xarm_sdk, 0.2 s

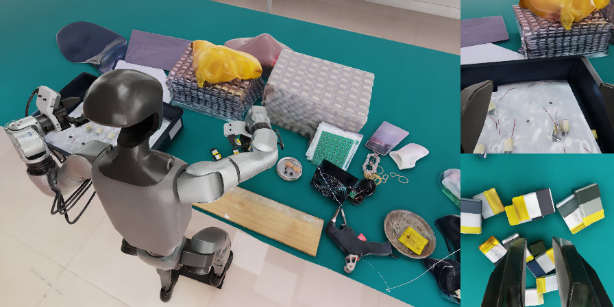R 318 -154 34, -7 20 -98, 95 30 -1, 18. L 157 283 260, 91 -32 -26, -33 -94 1, 82. Camera -222 -275 823, 52 17 -84, 31 -95 0
right.set_servo_cartesian([318.1, -154.4, 33.5, -179.4, -12.1, 107.3])
right.set_gripper_position(187)
left.set_servo_cartesian([156.7, 283.5, 259.8, 177.1, -74.7, -16.5])
left.set_gripper_position(850)

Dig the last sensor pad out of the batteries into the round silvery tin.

right.set_servo_cartesian([317.5, -153.4, 29.5, -179.4, -12.2, 104.8])
right.set_gripper_position(196)
left.set_servo_cartesian([156.7, 283.4, 259.9, 177.4, -74.6, -16.9])
